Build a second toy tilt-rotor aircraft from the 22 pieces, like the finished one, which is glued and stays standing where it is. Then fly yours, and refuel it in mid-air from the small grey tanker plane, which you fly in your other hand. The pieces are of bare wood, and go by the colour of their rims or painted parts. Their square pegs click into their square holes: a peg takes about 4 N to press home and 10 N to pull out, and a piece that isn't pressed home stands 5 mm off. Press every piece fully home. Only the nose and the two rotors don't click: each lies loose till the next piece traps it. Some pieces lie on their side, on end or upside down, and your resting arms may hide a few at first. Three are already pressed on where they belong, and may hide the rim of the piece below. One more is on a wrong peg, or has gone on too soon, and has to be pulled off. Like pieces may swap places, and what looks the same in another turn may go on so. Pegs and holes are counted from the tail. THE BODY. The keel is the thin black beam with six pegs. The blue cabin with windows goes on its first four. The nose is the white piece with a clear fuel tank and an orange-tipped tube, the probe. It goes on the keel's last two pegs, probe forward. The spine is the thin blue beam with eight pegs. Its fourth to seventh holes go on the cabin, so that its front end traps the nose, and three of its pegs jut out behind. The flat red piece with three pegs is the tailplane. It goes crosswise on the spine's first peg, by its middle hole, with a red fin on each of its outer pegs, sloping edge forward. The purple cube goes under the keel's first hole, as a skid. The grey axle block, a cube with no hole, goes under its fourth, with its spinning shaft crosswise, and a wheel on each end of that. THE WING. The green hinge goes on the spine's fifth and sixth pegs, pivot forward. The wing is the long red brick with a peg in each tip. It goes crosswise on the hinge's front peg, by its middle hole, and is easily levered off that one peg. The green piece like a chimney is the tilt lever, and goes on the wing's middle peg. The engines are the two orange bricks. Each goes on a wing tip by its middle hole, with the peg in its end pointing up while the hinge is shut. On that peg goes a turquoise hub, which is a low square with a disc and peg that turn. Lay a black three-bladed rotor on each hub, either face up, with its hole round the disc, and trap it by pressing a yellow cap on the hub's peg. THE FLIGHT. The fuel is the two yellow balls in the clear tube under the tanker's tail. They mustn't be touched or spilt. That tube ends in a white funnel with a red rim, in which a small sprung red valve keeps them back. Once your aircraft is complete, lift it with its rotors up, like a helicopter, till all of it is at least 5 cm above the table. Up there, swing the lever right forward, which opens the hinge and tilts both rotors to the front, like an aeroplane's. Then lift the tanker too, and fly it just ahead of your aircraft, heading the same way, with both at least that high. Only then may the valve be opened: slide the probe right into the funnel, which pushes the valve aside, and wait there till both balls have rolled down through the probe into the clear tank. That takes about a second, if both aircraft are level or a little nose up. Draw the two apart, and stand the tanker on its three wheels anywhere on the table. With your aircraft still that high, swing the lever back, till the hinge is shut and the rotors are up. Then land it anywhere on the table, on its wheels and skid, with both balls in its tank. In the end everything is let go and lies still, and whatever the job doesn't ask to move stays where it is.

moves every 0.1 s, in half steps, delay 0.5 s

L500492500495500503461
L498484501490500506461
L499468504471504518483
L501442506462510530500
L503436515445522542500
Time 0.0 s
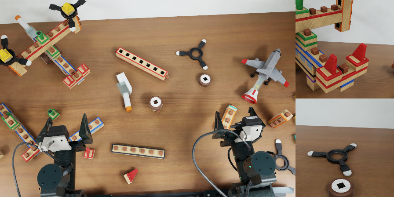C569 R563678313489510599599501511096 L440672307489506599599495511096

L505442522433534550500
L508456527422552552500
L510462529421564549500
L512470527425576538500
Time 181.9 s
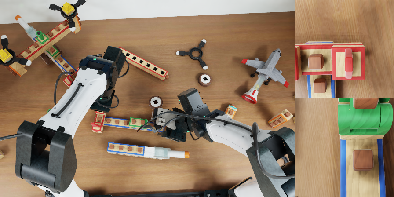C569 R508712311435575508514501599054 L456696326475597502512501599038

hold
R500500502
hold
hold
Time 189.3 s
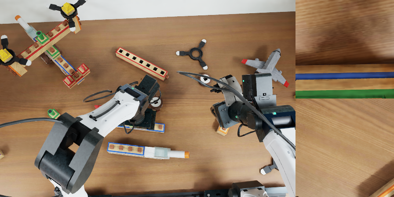C569 R554682318477588540591505541054 L490718315499600500599500488084

L500500500500500500460
L500500500500500500460
hold
hold
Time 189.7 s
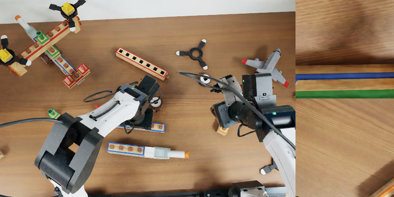C569 R554682318477588540591505541054 L490718315500600500599500488064

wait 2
L504482507502500499490
L509466512507500496490
L513432515510500494490
L516398518512500493490
L503370488514500491490
L491358459517502490490
L474374426512502493490
L464400407507500496490
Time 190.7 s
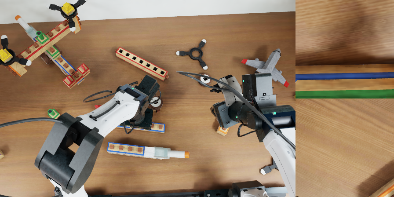C569 R554682318477589540591505541054 L490718314499600499599501488064

L460440408502496500490
L461464421500494500490
L469498441497494503490
L472526452494494507490
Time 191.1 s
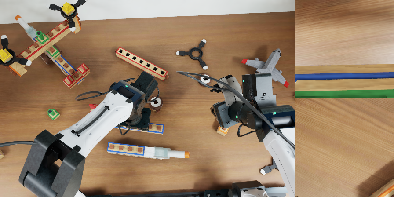C569 R554682318477589540591505541054 L488701309501600500599499487064

L486534474497496503490
L496530491
L508510510507496496490
L509498512509496496490
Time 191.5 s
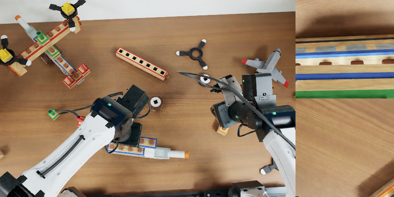C569 R554682318477589540591505541054 L480693293500600499599500487064

L508494510507496496490
L505494505505496497490
L501494502
L501492502
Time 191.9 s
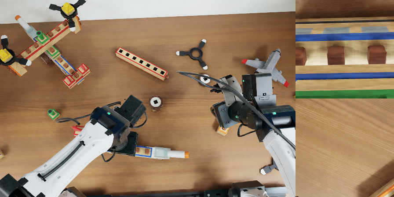C569 R554682318477589540591505541054 L478699290498600496599502487064

L501492502
L501492502
L501494502
L501494502
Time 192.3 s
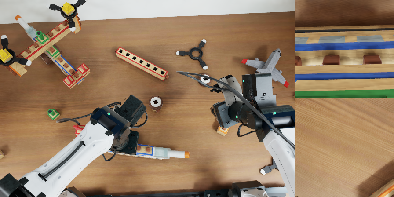C569 R554682318477589540591505541054 L479700291499600498599501488064

L501494502
L502494500
L502496500
hold
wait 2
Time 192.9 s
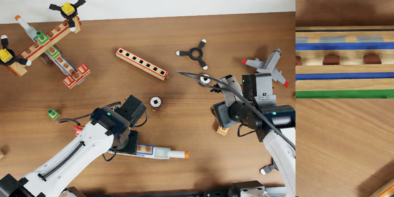C569 R554682318477589540591505541054 L479699291499600498599500490064

L499506496500502502490
L496514491497502503490
L495520495
L494524499499502504490
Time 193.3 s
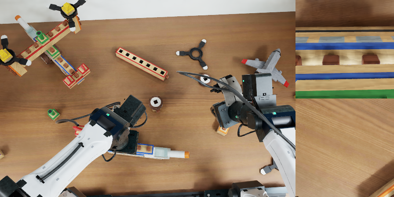C569 R554682318477589540591505541054 L479699291500600499599500490064

L499518504501502502490
L501514504501502502490
L499510504
L496510501
L494510499
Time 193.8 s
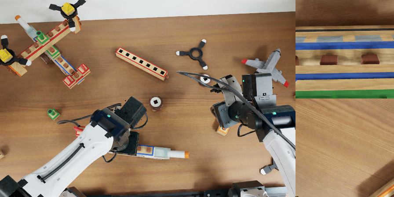C569 R554682318477589540591505541054 L480700291500600500599500489064

L494510499
L494510499
L494510499
L496508499
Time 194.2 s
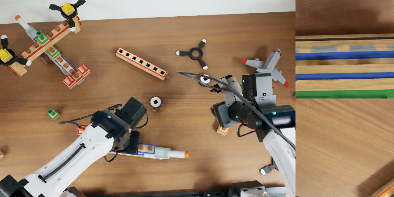C569 R554682318477589540591505541054 L481701292502600501599499489064

L498506500
hold
hold
hold
hold
